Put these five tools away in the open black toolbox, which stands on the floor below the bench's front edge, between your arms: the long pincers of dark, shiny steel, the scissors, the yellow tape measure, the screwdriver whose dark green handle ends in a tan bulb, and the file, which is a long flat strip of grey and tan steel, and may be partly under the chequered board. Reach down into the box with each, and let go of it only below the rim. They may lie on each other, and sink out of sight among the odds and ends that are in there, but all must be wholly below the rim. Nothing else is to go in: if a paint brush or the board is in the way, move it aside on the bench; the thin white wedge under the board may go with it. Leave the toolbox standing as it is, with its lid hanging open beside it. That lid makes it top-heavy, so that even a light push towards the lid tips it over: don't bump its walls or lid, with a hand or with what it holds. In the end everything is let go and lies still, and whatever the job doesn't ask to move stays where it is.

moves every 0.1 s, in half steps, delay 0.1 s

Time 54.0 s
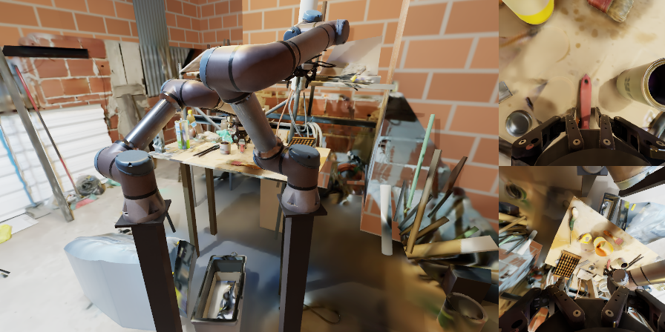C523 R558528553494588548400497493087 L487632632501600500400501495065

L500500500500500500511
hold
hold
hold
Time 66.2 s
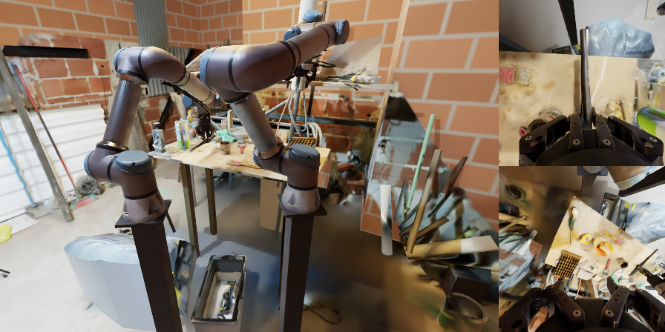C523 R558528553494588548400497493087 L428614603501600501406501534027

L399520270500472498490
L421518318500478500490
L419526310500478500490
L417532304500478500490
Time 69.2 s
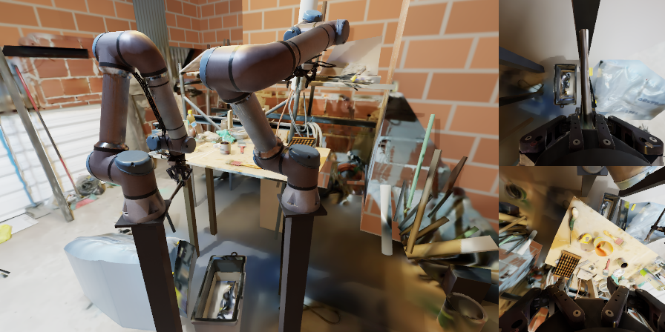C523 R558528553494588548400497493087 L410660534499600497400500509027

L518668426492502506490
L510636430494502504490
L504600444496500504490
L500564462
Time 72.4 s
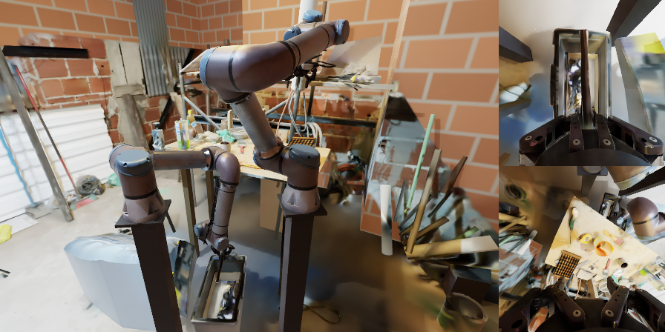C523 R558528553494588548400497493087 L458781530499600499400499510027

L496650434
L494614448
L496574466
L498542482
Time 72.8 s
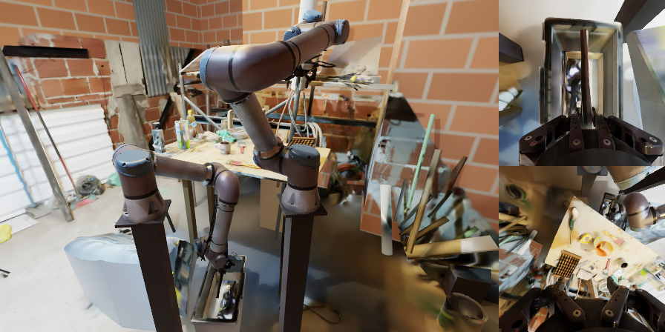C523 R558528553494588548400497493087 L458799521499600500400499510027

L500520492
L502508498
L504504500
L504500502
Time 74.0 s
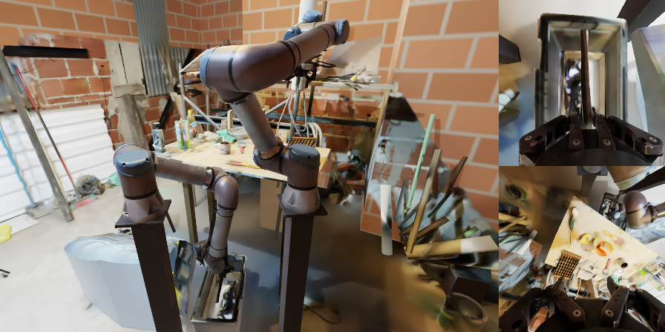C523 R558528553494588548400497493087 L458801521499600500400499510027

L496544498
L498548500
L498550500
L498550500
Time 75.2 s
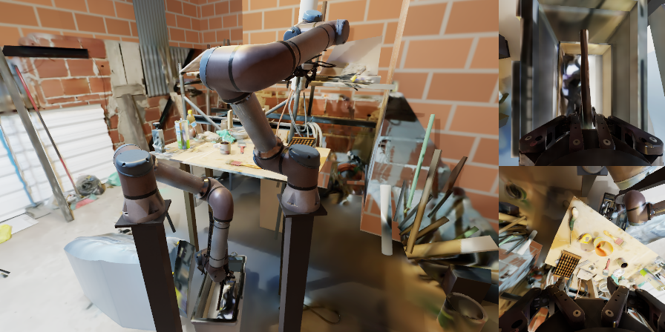C523 R558528553494588548400497493087 L458818521499600500400499510027

L498548500
L496548498
L496548498
L496548498
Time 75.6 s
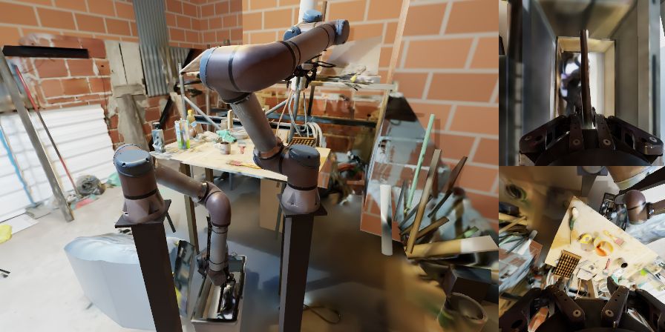C523 R558528553494588548400497493087 L458824521499600500400499510027

L496550498
L496550500
L498550500
L498550500
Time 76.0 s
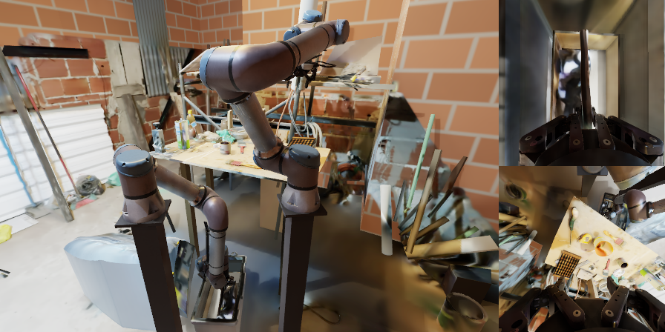C523 R558528553494588548400497493087 L458830521499600500400499510027

L498546500
L496546498
L496548498
L496548498
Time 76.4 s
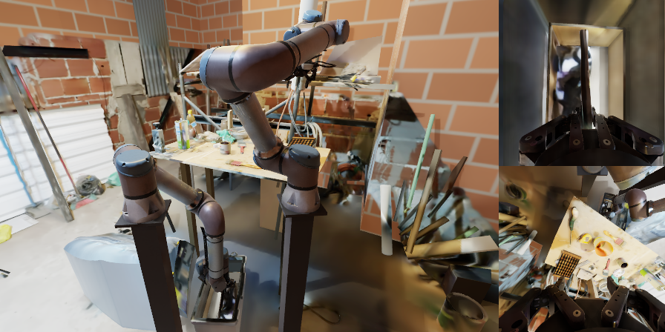C523 R558528553494588548400497493087 L458836521499600500400499510027

L496550498
L498550500
L498550500
L498550500
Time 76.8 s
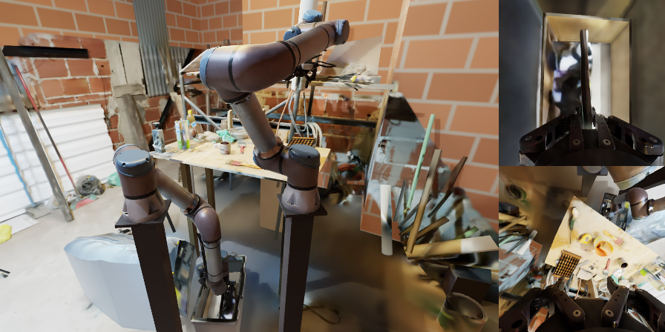C523 R558528553494588548400497493087 L458841521499600500400499510027

L496546500
L496536498
L496528498
L496518498
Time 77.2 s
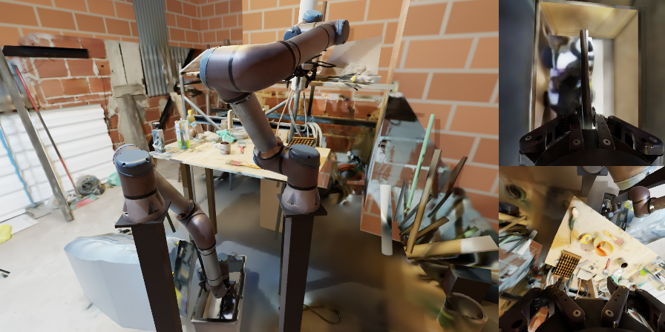C523 R558528553494588548400497493087 L458847521499600500400499510027

L498512498
L498506500
L498504500
L498502500500500498520
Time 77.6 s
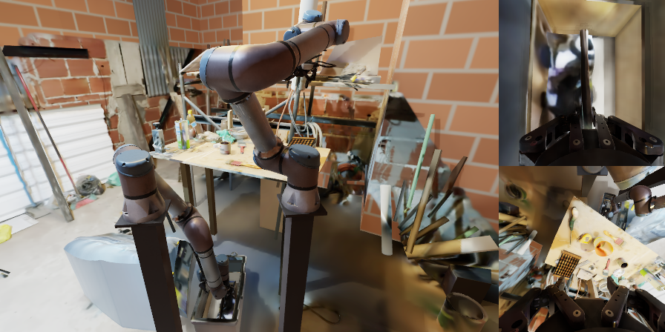C523 R558528553494588548400497493087 L458848521499600500400499510027

L498502500500500498520
L498500500500500498520
L498500500500500498520
L500500500500500500520
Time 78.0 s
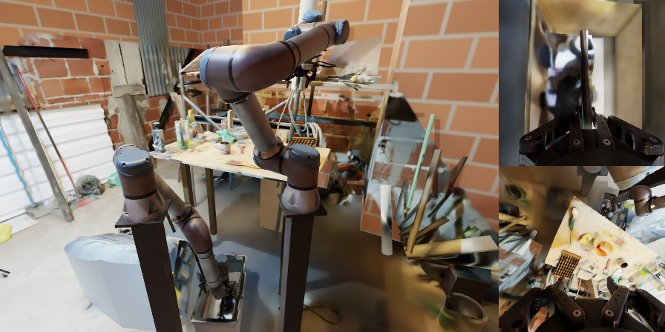C523 R558528553494588548400497493087 L458848521500600500400500510042

L498500498500500500505
hold
hold
hold
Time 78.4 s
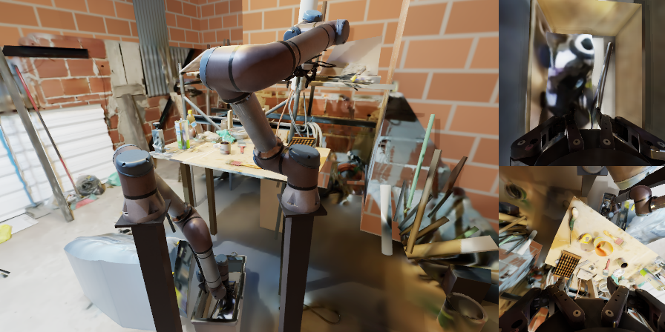C523 R558528553494588548400497493087 L458848521500600500400500510047

hold
hold
L504498502
L504498504
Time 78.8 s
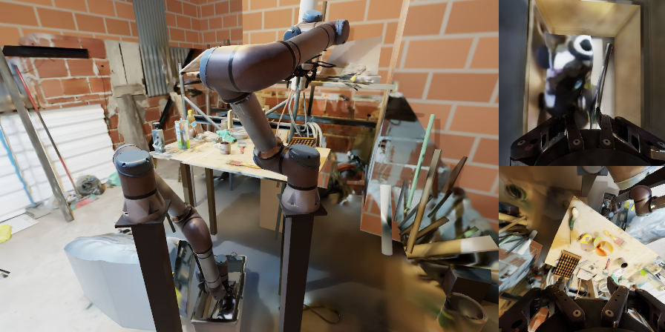C523 R558528553494588548400497493087 L457848521500600500400500510047

L504452504
L502406502
L502360502
L500330500
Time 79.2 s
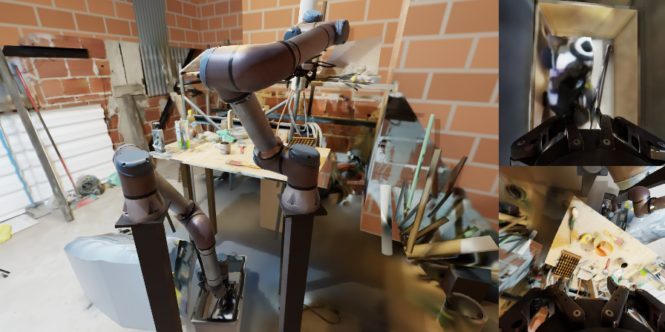C523 R558528553494588548400497493087 L458839521500600500400500510047

L498358498
L496350498
L496344498
L492332500500500500540
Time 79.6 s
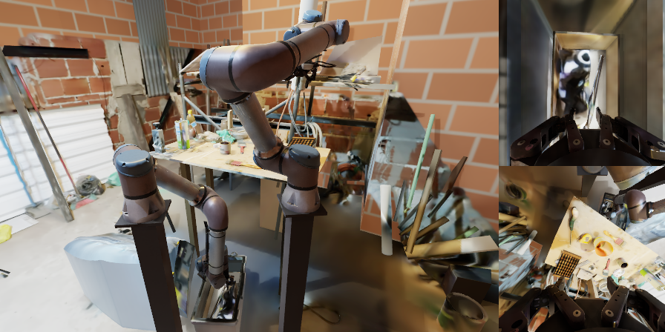C523 R558528553494588548400497493087 L458823521500600500400500510047

L486318502500500500540
L488358502500500500540
L478354504500500500540
L472350506500500500532
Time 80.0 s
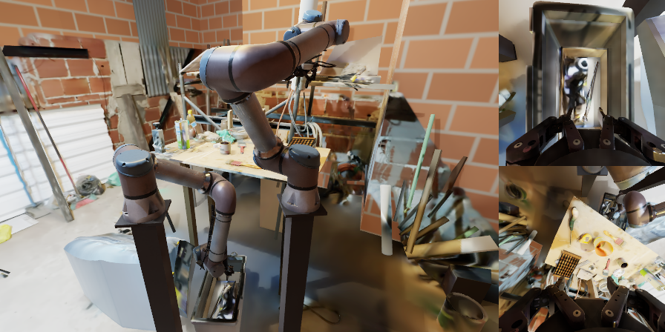C523 R558528553494588548400497493087 L457802521500600500400500510078

L466336508500500500517
L462324508
L470362506
L466358508
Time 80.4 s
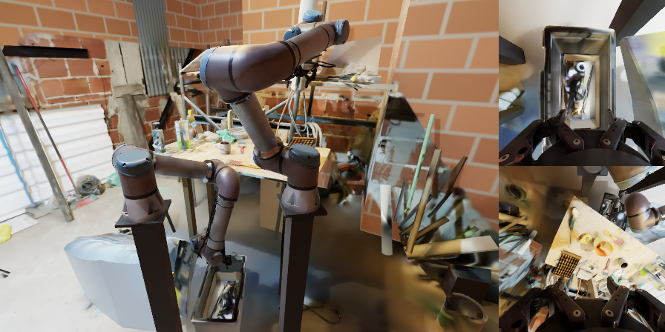C523 R558528553494588548400497493087 L454785522500600500400500510087

L462354508
L456340510
L450326512
L460364510
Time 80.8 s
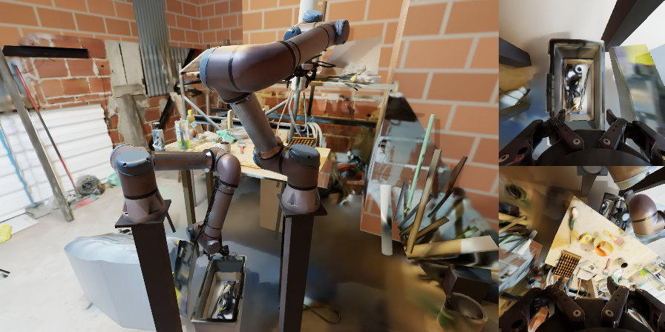C523 R558528553494588548400497493087 L449767523500600500400500510087

L456360510
L452358510
L444344512
L440330514
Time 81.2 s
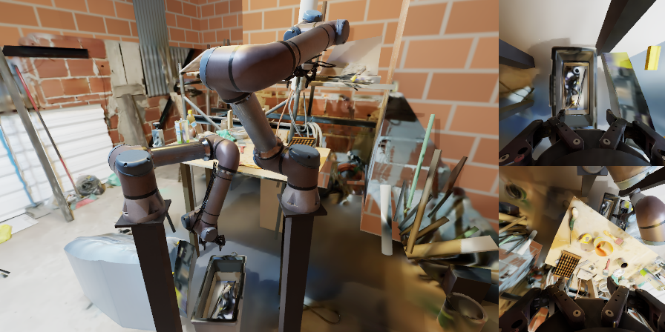C523 R558528553494588548400497493087 L444749524500600500400500510087

L452368510
L450364512
L448358512
L442344512
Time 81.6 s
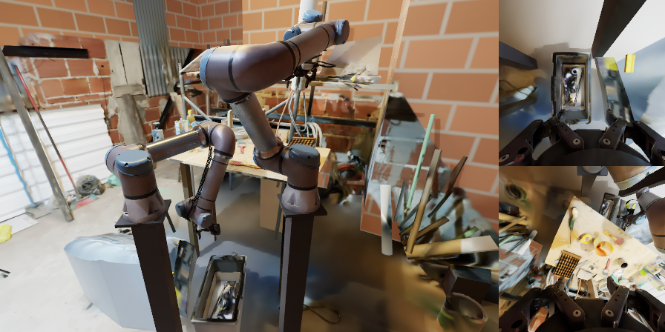C523 R558528553494588548400497493087 L438732526500600500400500510087

L436332514
L448368510
L446364510
L444360510
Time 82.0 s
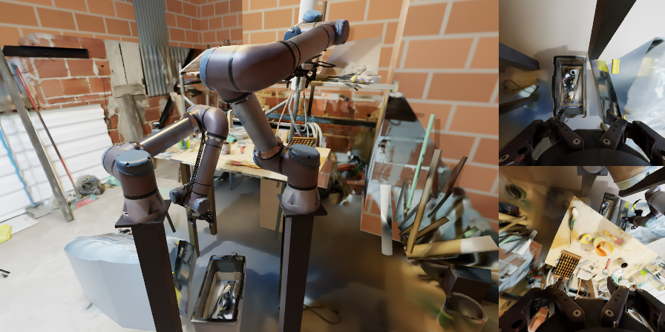C523 R558528553494588548400497493087 L432714528500600500400500510087

L438346512
L432334512
L446370508
L442368508
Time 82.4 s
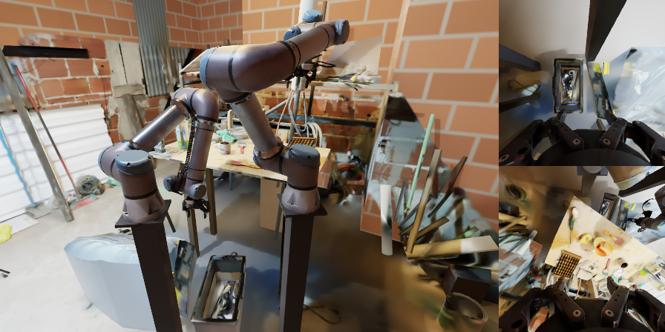C523 R558528553494588548400497493087 L425695530500600500400500510087

L440364510
L434348512
L428336514
L442372510
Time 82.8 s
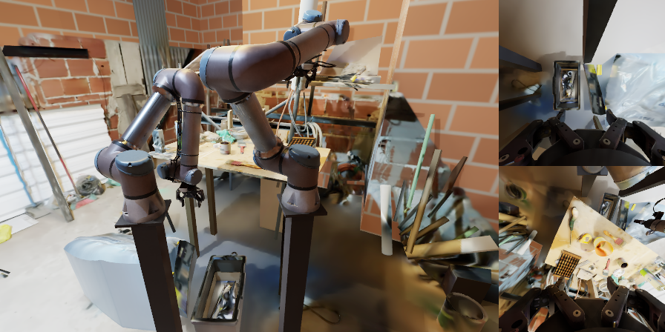C523 R558528553494588548400497493087 L418678531500600500400500510087

L440368508
L438364508
L434348510
L428336512
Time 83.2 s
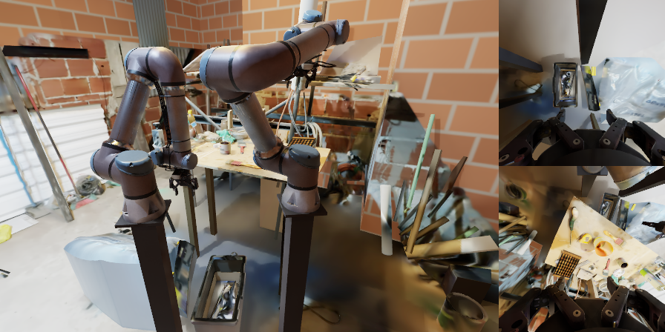C523 R558528553494588548400497493087 L410659533500600500400500510087

L442372510
L440368510
L438362512
L432348514
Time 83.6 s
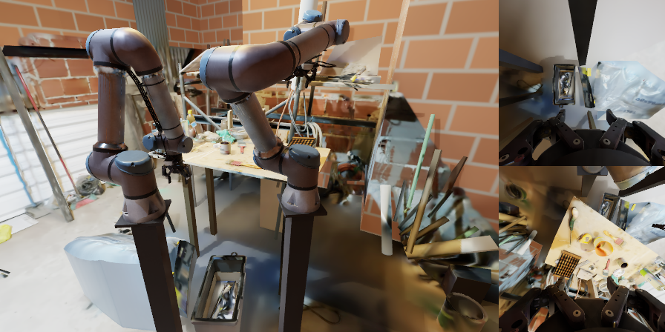C523 R558528553494588548400497493087 L403645534500600500400500510087

L426334514
L442370510
L440366510
L438360512
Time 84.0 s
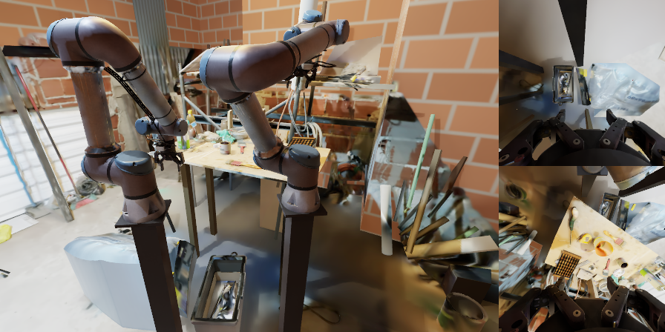C523 R558528553494588548400497493087 L396627535500600500400500510087

L450390510
L464420508
L478452504
L488476502
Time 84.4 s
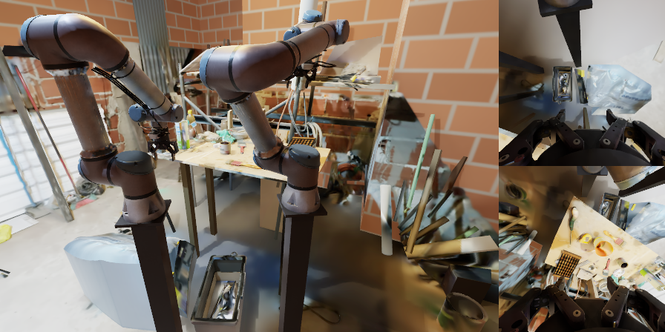C523 R558528553494588548400497493087 L390615536500600500400500510087

L494488502
L498494500
L500500500
hold
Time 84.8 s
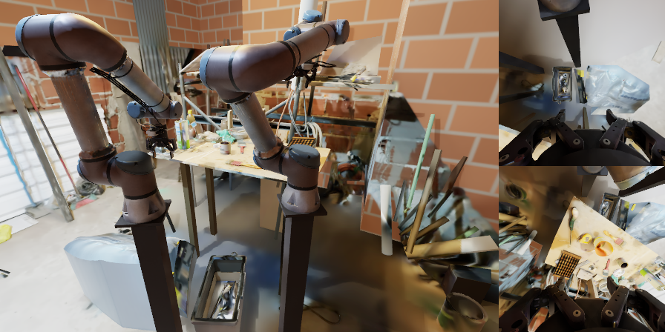C523 R558528553494588548400497493087 L389613536500600500400500510087

L502504500
L502504500
L502504500
L502504500
L502504498
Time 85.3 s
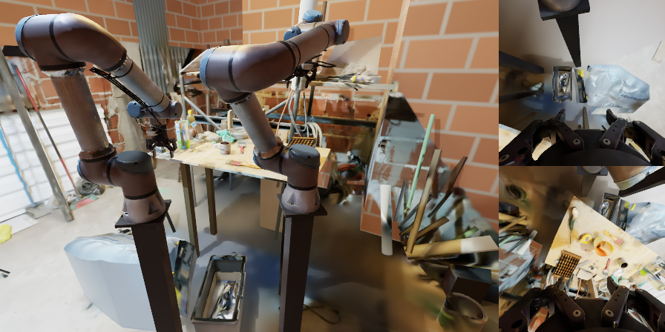C523 R558528553494588548400497493087 L389613537500600500400500510087

hold
hold
hold
hold
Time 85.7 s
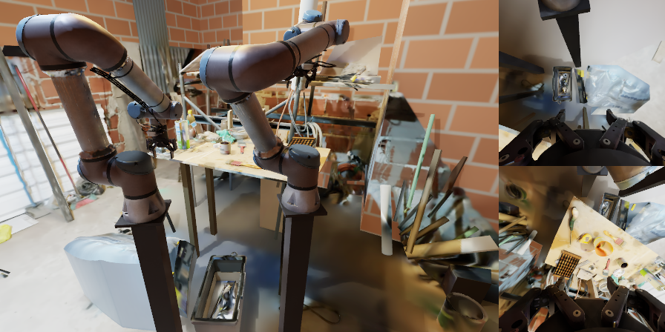C523 R558528553494588548400497493087 L390614536500600500400500510087

hold
R502502504
R506504512498504504500
R514510526494510506500
R522516544490516510500
R532526564486522514500
R538538586482528518500
R542554606478534520500
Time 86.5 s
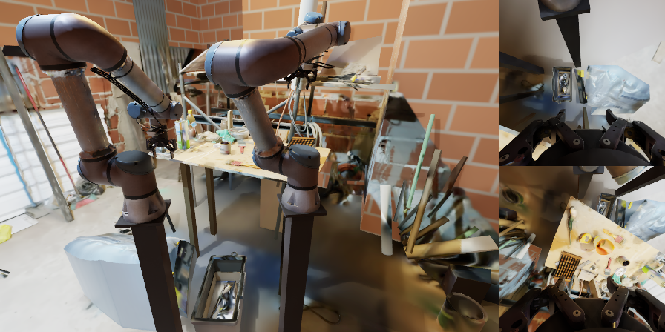C523 R561530558493589544400492500087 L390614536500600500400500510087

R543570626474540522500
R539590644472546522500
R533610658470550522500
R525632670468554520500
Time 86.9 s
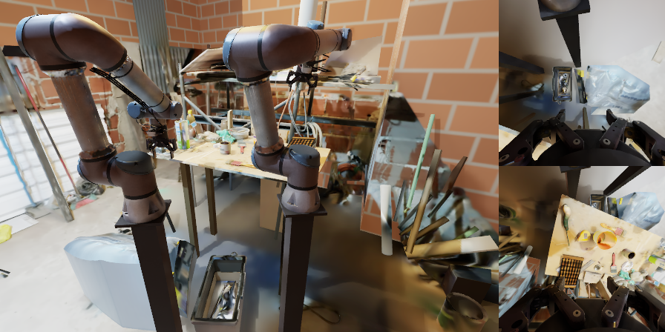C523 R566539574491593536403484518087 L390613536500600500400500510087

R513656678466556516500
R501678680464558514500
R485696678464558510500
R483656636474544506500
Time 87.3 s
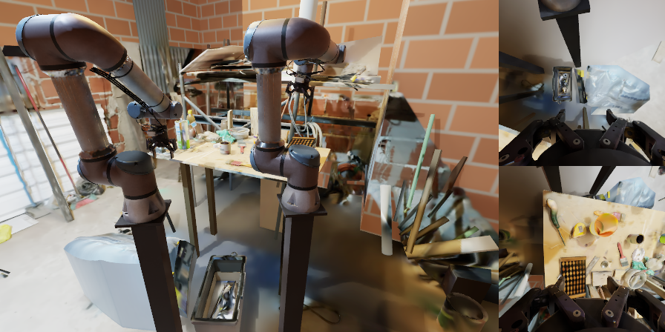C523 R567560598491597522413482546087 L390613536500600500400500510087

R473668628474544504500
R463680622476544502500
R451700624474546500500
R441716620474548498500
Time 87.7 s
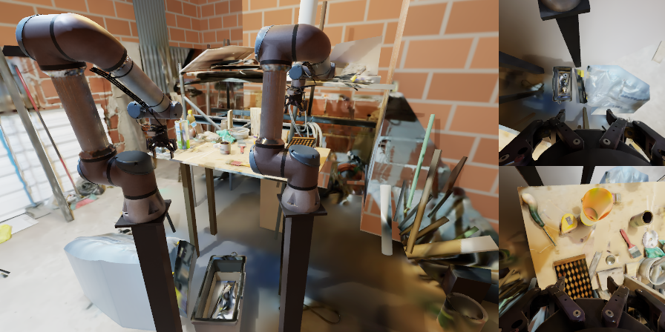C523 R563581613493599513423486563087 L390613537500600500400500510087

R433720608476548496500
R432714592478544494500
R434698576480540492500
R440676558484534492500
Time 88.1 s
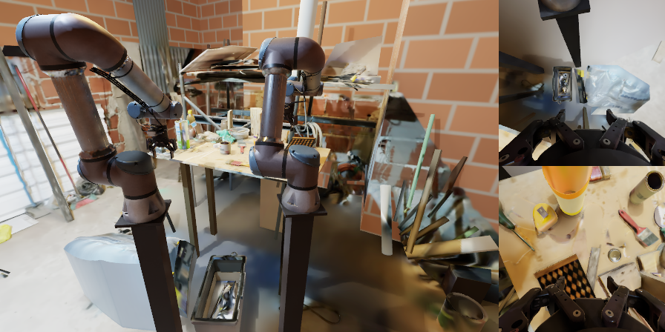C523 R555607625497600505436494577087 L390613537500600500400500510087

R450644544488528494500
R462606530492520494500
R476568518494512496500
R486540510496506498500
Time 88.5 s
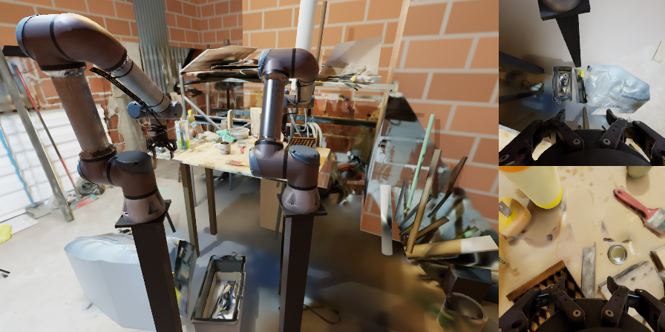C523 R551620629499600501443499582087 L390613537500600500400500510087

R492520506
R496510504
R498506502
hold
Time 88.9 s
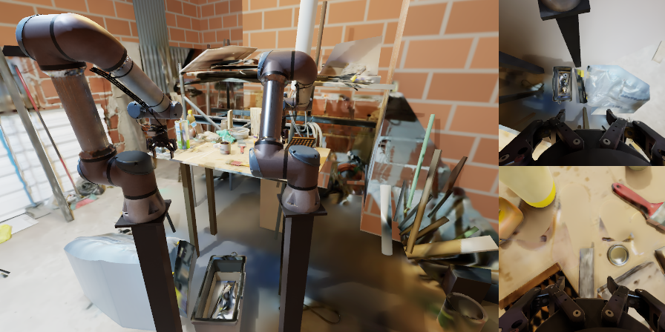C523 R550623629500600500444500583087 L390613537500600500400500510087

hold
hold
hold
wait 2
R498506500500500500470
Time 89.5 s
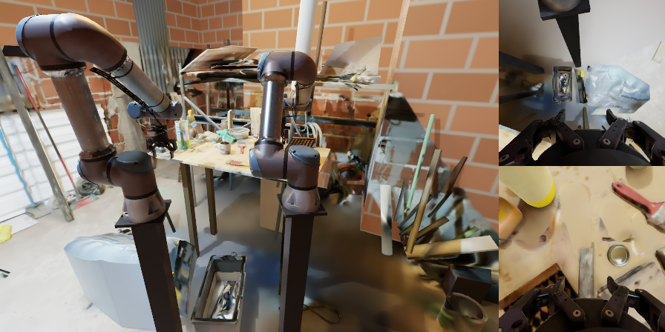C523 R550623629500600500444500583087 L390613537500600500400500510087

R496514500500500500470
R494522500500498500470
R492528498
R492532498500498500483
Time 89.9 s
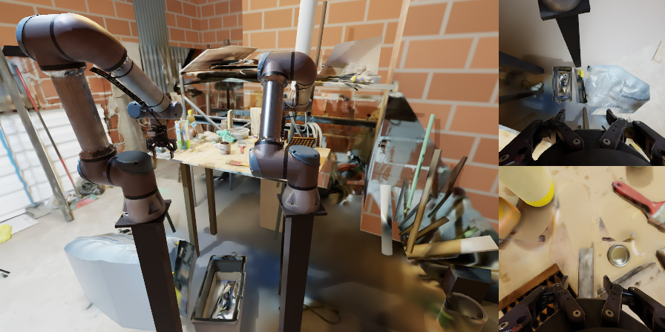C523 R549624629500600500444500583061 L390613537500600500400500510087

R492532498
R492534498
R492534498500498500500
R492530498
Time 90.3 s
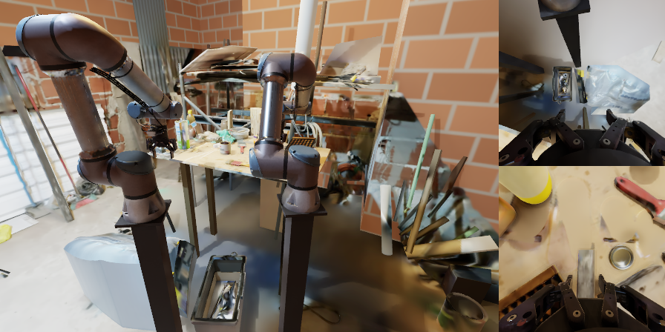C523 R548628629500600500444500583057 L390613537500600500400500510087

R494524498
R496518498
R498514498
R500512498
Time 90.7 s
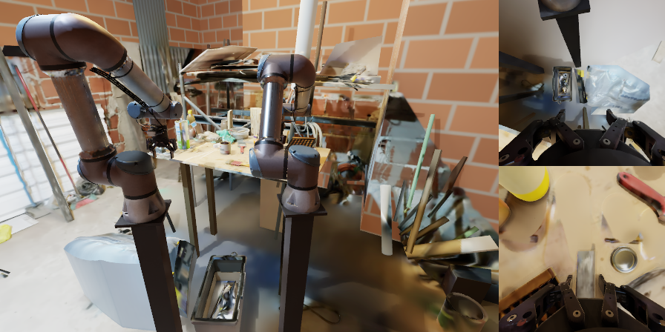C523 R548631629500600500443500582057 L390613537500600500400500510087

R500510498
R500510498
R500508500
R500508500
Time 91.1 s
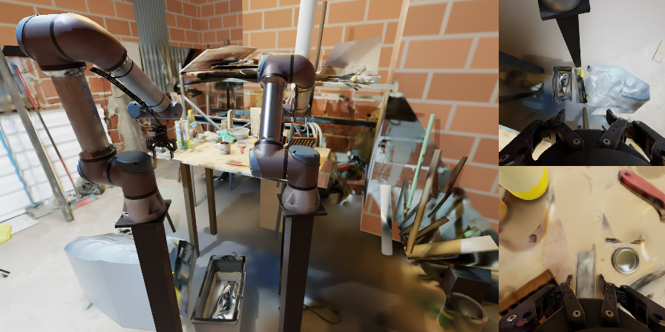C523 R547632629500600500443500582057 L390613537500600500400500510087

R500508500
R500506500
R500506500
R500506498
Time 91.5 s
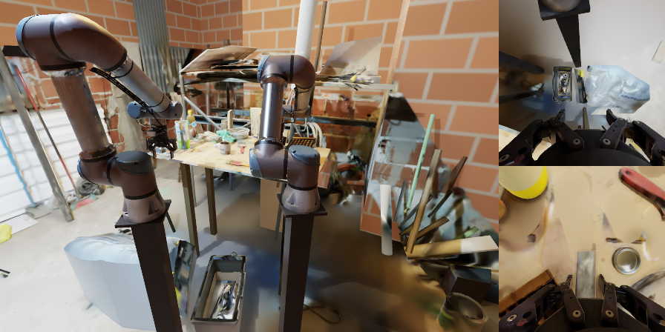C523 R548633629500600500443500582057 L390613537500600500400500510087

R500506498
R500506498
R500508498
R500508498
R500510498
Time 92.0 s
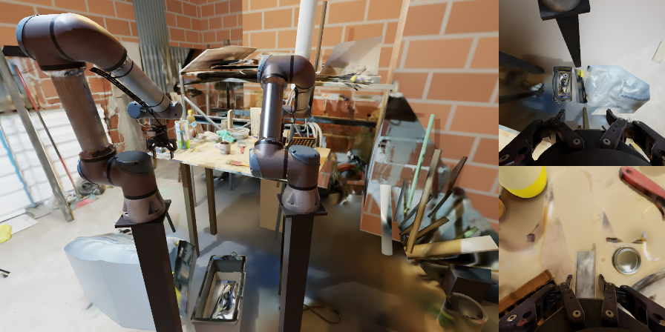C523 R548633629500600500443500582057 L390613537500600500400500510087

R500500500
hold
R500498498
R500496498
hold
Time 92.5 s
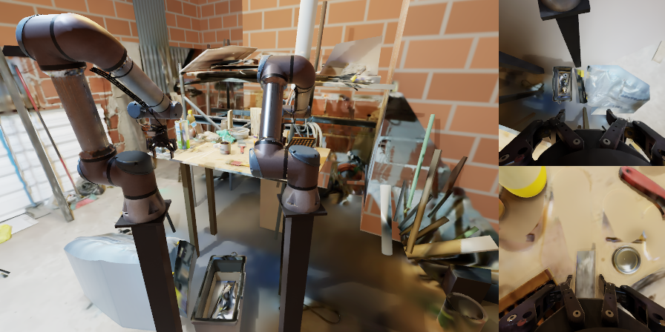C523 R548633629500600500443500582058 L390613537500600500400500510087

R500496498
R500494500
R500496500502500500460
R500496500502500500460
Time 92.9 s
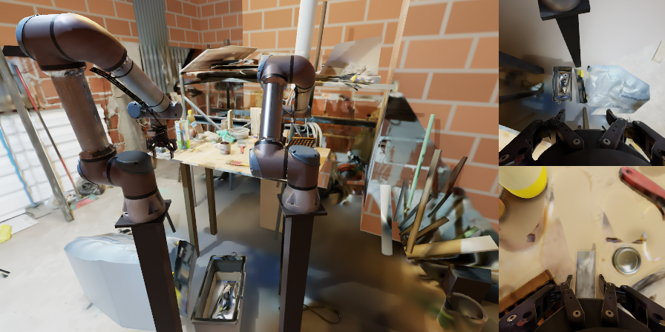C523 R548633629500600499443500582058 L390613537500600500400500510087

R500496500502500500460
hold
R500500500500500500460
R500500500500500500460
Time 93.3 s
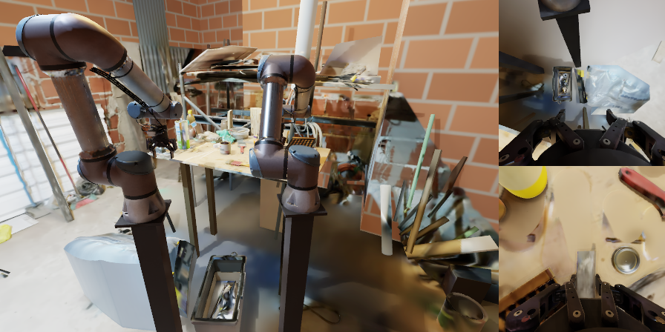C523 R547632629500600500443500582043 L390613537500600500400500510087

R500500500500500500460
R500500500500500500460
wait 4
R490500494
R482500486
R472498478
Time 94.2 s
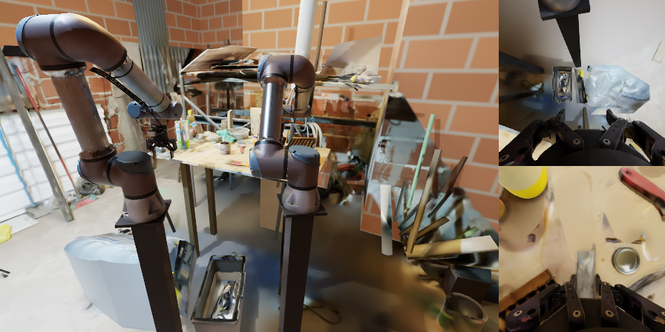C523 R547632629500600500443500582043 L390613536500600500400500510087

R464498474
R462498472
R460498470
R462498472
